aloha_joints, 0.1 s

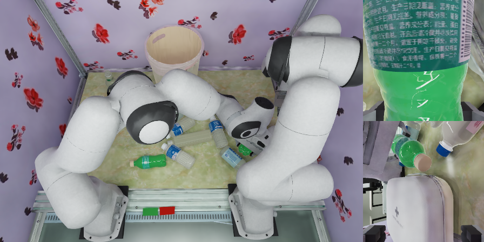R joints -1 30 -22 -119 -2 96 -60, 346 -494 117, -79 14 -60, 59 -11 -80, 78. L joints -51 44 -21 -99 3 134 23, 203 -306 69, -24 3 -97, -71 -68 15, 60. Camera -127 -27 938, 48 1 -87, -1 -100 -2
[-0.882, 0.771, -0.368, -1.720, 0.059, 2.333, 0.400, 0.77, -0.026, 0.527, -0.392, -2.078, -0.034, 1.667, -1.049, 1.00]

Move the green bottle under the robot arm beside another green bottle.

[-0.874, 0.746, -0.377, -1.728, 0.048, 2.313, 0.402, 0.73, -0.026, 0.527, -0.392, -2.078, -0.034, 1.667, -1.049, 1.00]
